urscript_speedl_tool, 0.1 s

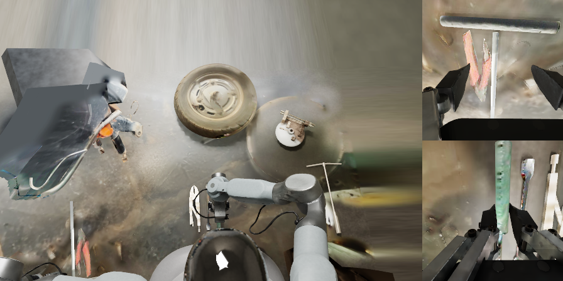R 36 1540 247, 0 99 -16, -100 0 -3, 17. L -643 1494 -22, 16 98 14, -96 19 -19, 76. Camera 1612, 0 93 37, 100 0 0

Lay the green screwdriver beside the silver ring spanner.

speedl(in_tool([-0.010, -0.003, 0.057, 0.00, 0.00, 0.00]), a=5) # right
rq_move(255) # right
speedl(in_tool([-0.107, -0.016, 0.081, -0.20, 0.29, -0.03]), a=5) # left
rq_move(161) # left
